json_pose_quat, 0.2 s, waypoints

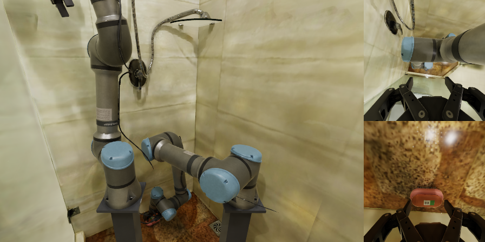R 299 197 62, 22 16 -96, -60 80 0, 87. L 41 357 1245, 6 -28 -96, -74 -66 15, 88. Camera -564 5 1112, 94 -1 -35, 0 -100 1
{"right": {"position": [0.299, 0.197, 0.062], "rotation": [0.131, -0.314, 0.939, 0.042], "gripper": 0.087}, "left": {"position": [0.041, 0.357, 1.245], "rotation": [0.118, 0.907, -0.396, 0.087], "gripper": 0.088}}

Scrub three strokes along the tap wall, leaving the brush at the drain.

{"right": {"position": [0.305, 0.201, 0.070], "rotation": [0.006, -0.340, 0.940, 0.002], "gripper": 0.088}, "left": {"position": [0.040, 0.356, 1.246], "rotation": [0.120, 0.906, -0.397, 0.086]}}
